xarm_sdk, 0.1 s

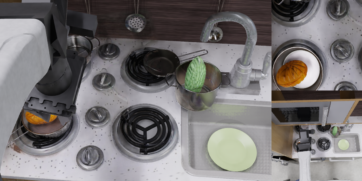R 310 41 101, 34 7 -94, -10 -99 -11, 24. Camera -5 -118 607, 60 4 -80, 7 -100 0
arm.set_servo_cartesian([309.8, 40.6, 100.6, -173.4, -19.4, -8.1])
arm.set_gripper_position(275)

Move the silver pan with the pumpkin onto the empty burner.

arm.set_servo_cartesian([341.2, 32.1, 68.4, -173.3, -20.0, -8.0])
arm.set_gripper_position(279)
